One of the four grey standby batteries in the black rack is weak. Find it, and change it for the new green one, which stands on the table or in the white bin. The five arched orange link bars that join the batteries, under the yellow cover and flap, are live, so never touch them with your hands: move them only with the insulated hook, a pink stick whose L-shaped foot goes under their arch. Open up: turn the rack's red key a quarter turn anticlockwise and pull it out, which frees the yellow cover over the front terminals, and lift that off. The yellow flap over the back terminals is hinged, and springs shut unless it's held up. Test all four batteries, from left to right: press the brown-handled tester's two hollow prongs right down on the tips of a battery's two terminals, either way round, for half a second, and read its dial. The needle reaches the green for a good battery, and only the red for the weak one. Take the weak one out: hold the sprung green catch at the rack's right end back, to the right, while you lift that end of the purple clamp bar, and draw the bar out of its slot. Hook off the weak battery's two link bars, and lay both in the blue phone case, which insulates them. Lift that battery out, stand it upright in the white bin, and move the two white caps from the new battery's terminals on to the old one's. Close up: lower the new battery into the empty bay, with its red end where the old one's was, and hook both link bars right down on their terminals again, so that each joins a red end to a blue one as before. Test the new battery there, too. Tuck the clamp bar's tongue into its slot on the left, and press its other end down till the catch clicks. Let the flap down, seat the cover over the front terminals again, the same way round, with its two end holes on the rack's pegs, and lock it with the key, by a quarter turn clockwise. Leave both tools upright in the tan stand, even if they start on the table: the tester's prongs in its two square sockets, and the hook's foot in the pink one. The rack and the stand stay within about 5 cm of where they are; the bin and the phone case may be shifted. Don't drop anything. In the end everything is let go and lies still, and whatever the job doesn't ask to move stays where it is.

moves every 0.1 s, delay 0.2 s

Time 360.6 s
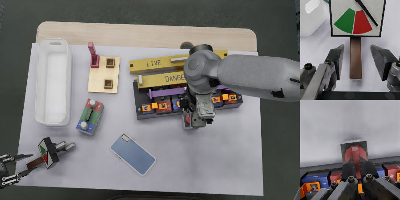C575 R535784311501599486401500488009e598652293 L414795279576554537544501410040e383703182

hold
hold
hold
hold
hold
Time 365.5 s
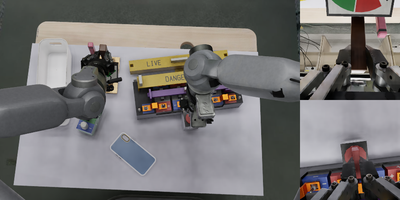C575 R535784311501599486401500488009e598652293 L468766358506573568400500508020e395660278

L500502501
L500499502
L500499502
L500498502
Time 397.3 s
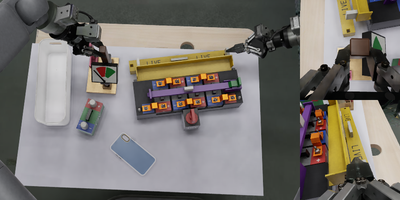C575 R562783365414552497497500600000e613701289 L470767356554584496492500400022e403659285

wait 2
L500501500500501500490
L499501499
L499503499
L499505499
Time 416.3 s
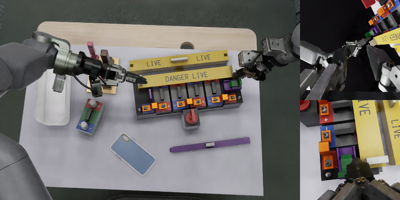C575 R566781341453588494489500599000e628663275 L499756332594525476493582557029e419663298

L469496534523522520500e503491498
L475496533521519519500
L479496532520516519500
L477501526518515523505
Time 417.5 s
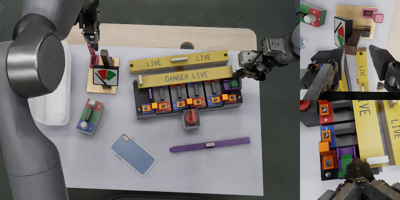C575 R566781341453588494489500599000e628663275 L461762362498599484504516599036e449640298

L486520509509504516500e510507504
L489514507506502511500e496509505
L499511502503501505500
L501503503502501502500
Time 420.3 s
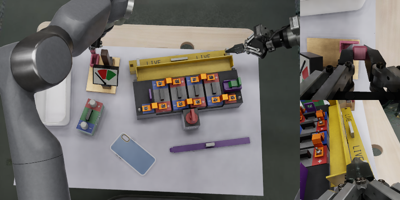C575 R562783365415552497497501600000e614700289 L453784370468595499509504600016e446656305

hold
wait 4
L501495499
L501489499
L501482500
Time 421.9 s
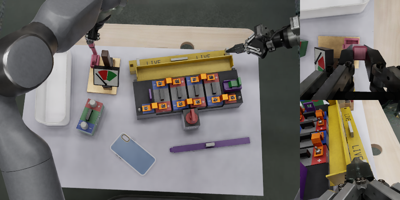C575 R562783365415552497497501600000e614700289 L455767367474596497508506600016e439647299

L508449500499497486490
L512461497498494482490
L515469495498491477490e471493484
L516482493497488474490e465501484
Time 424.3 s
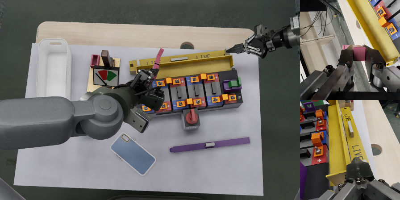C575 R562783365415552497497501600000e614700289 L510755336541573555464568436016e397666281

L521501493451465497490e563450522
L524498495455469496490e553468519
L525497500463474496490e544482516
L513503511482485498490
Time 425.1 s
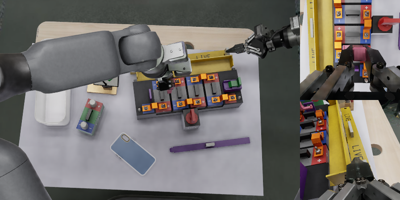C575 R562783365415552497497501600000e614700289 L521762329533594504511500401016e424648294

L497502505
L499499504
L499499504
L499499504
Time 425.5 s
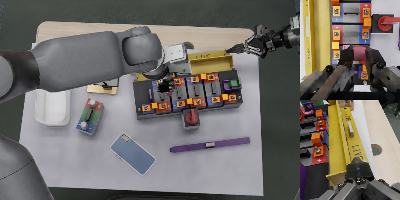C575 R562783365415552497497501600000e614700289 L521764330532595504511501401016e427645294

L499499503
L500499503
L500499503
L500499503
L499499503
L499499503
L499499502
L500499502
L500499502
L500499502
L500499502
L499499502
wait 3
L500506501
L501512501
L500515500e516493502
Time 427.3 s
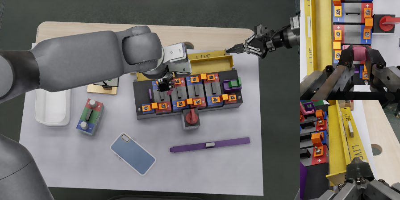C575 R562783365415552497497501600000e614700289 L521764331532595505512501401016e428644294

L500514499e520487500
L497507506
L497502510
L498500515e512493500
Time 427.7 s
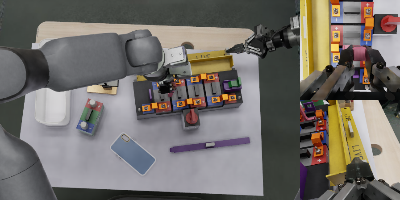C575 R562783365415552497497501600000e614700289 L521769331532595504511501401016e433642295

L498501518e515493500
L496500517
L497499513
L500498505
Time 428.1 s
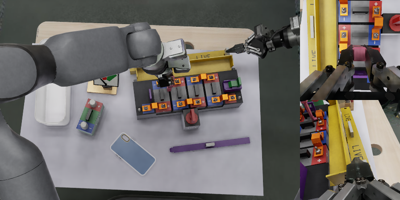C575 R562783365415552497497501600000e614700289 L520769336532595504511501401016e436641295

L500497501
L500492499e505491496
L500488500e505487494
L500483500
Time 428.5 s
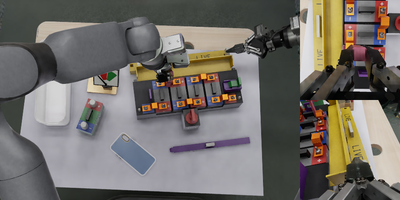C575 R562783365415552497497501600000e614700289 L520767338532595505512501401016e437639295

L499480499
L500481499
L501484499
L501492498
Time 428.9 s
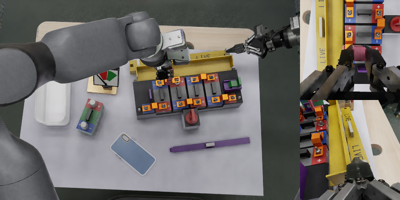C575 R562783365415552497497501600000e614700289 L520760338531595505512501401016e438635292

L500497499e504495498
Le504497499
hold
hold
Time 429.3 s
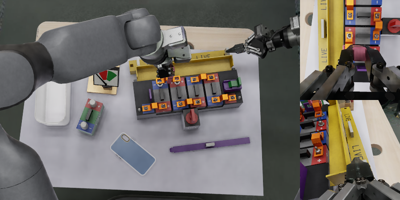C575 R562783365415552497497501600000e614700289 L520758338532595505512501401016e437633291

hold
L500496498
L499491498
L495490491500504500490
L492491483500508500490
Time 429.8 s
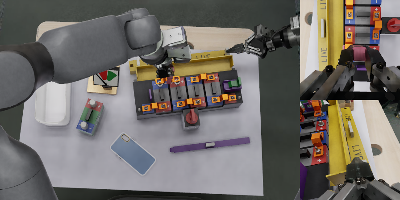C575 R562783365415552497497501600000e614700289 L520757337531595505512501401016e437632290

L484490468499513499490
L478488458499517499490
L474491451499520499490
L473495446499522499490
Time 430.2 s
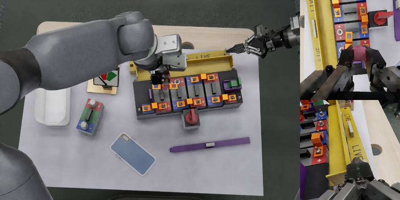C575 R562783365415552497497501600000e614700289 L515753329533595500497501400016e433629285

L472508445499522499490
L473519447499521499490
L474528447499520500490
L475531449499520500490e481515502
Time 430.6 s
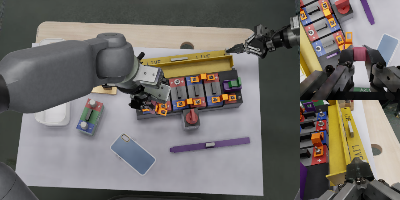C575 R562783365415552497497501600000e614700289 L505753308533594490467501406016e422626277

L478530453498518499490e482517504
L480528456497516499490
L486525468498511500490
L491524478499507500490
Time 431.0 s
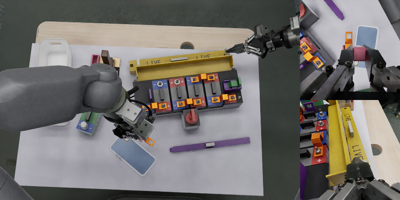C575 R562783365415552497497501600000e614700289 L496765290529594481442501418016e416630277

L496519489500503500490
L498515494e498512509
L500508499e497509505
L501503499
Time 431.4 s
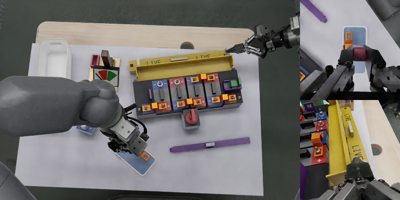C575 R562783365415552497497501600000e614700289 L493773283527594478435501424016e416634280

hold
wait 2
L501506501
L501511501
L500516500
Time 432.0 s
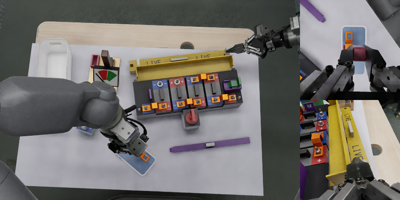C575 R562783365415552497497501600000e614700289 L493774282527594478435501424016e415636282

L500519500
L499518499
L499515499e499513508
L500508501496500502490e506509510
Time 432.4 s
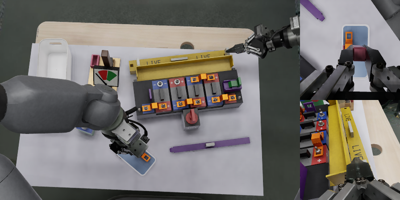C575 R562783365415552497497501600000e614700289 L493780282527594478435501424016e417639285

L503503502493500505490
L503501505493500506490
L502501504494500506490
L495501496497500503490
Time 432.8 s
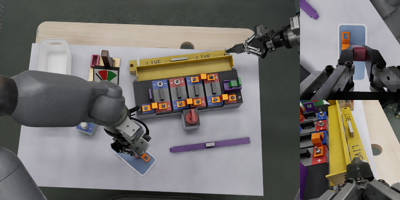C575 R562783365415552497497501600000e614700289 L493783282523593472435493424016e420642289

L489501489
L487495486501500499490
L491489489502500498490
L495487493503500497490
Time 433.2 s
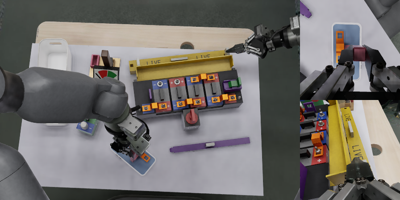C575 R562783365415552497497501600000e614700289 L490783279520593468436488424016e421642289

L496488494504500497490e479494484
L497493497e486498490
L500497497
hold
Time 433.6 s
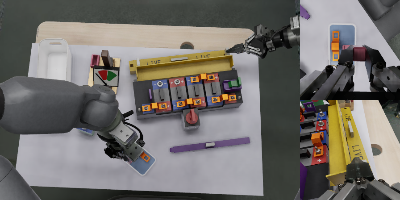C575 R562783365415552497497501600000e614700289 L488779277523593472436493424016e415639284

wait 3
L500495501
L500491501
L505488507500494500490
L510488513500489499490
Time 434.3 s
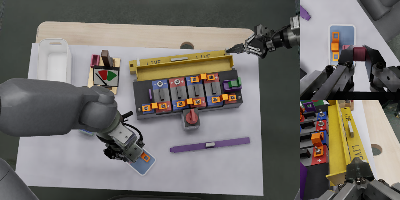C575 R562783365415552497497501600000e614700289 L488778277523593473435494424016e414639283

L516484525502483499490
L521481534503477499490
L527476542503472499490
L529473546503469499490
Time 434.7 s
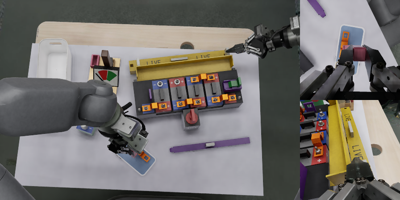C575 R562783365415552497497501600000e614700289 L493772284528593479452495413016e412637280

L528475544504472499490e499499498
L524478537503476499490e504496500
L519484528502481499490
L515489524502485499490
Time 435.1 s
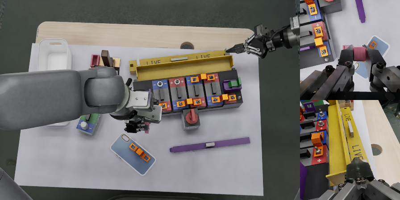C575 R562783365415552497497501600000e614700289 L504763301535594495492498400016e412635279

L510499515501491499490e519487502
L505509508501495500490e523486504
L498513505501497502490
L499512501
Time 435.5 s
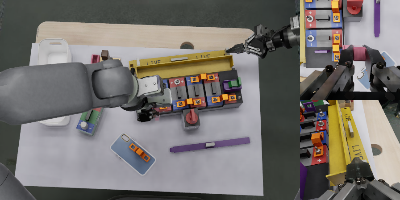C575 R562783365415552497497501600000e614700289 L510760309536593504510500401016e416633280

L500507499
L499503499e506496500
Le505495499
hold
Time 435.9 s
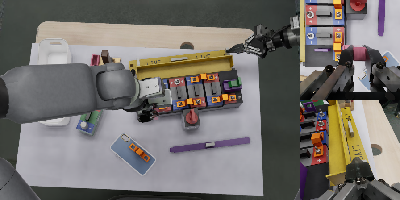C575 R562783365415552497497501600000e614700289 L509763310535593505512501401016e420632282

hold
hold
L500506500
L500512500
L500515500
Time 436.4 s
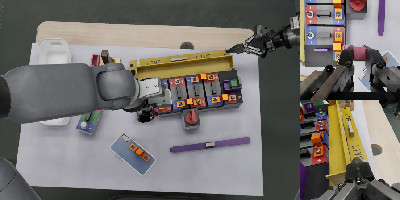C575 R562783365415552497497501600000e614700289 L509764310535594505512501401016e421631282

L500514500
L500508504e509499504
L499504508e509496502
L498501515
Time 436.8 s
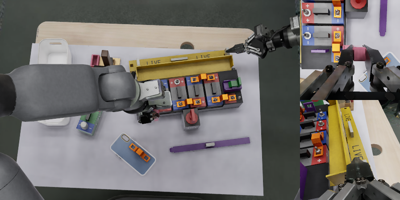C575 R562783365415552497497501600000e614700289 L510769310535593505512501401016e423633284

L498500519
L498500516
L498501511
L499500505
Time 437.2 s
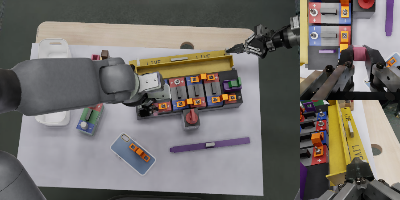C575 R562783365415552497497501600000e614700289 L509768316535593505512501401016e425633285

L500498502
L500492500
L500487500
L501482500
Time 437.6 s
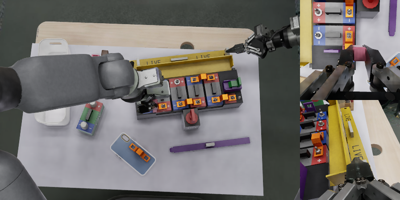C575 R562783365415552497497501600000e614700289 L508767317535594505512501401016e425632284

L501479499
L501481500e502485488
L501485500e504486489
L499493500
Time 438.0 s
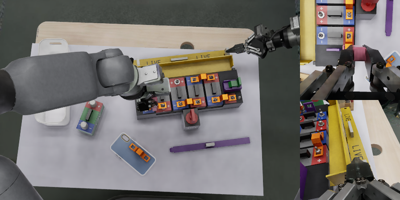C575 R562783365415552497497501600000e614700289 L509760317535593505512501401016e424629281

L499498500
hold
hold
hold
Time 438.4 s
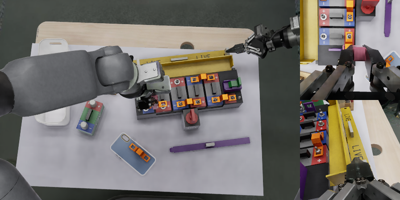C575 R562783365415552497497501600000e614700289 L508758317535594505512501401016e425626279

L500496499499501499490
L500492499
L496494497501504500490
L492499492501507500490
L484506480500513500490
L478510473500519500490e487500492
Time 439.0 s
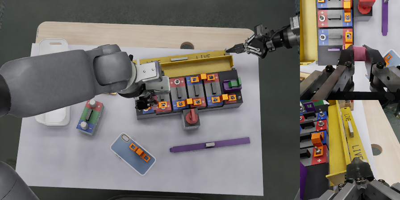C575 R562783365415552497497501600000e614700289 L508756315536593503507501400016e423625277

L471514463499524500490
L467516458499527500490
L466518457499527500490
L468518458499527500490
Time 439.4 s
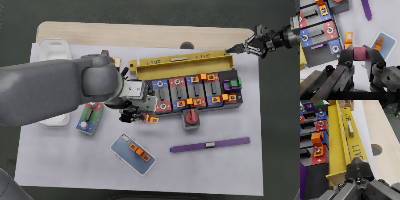C575 R562783365415552497497501600000e614700289 L497761301535593491471501404016e418626274

L473516464499523500490e485509498
L478514469499519500490e486510499
L486515478499512500490
L491517485499507500490
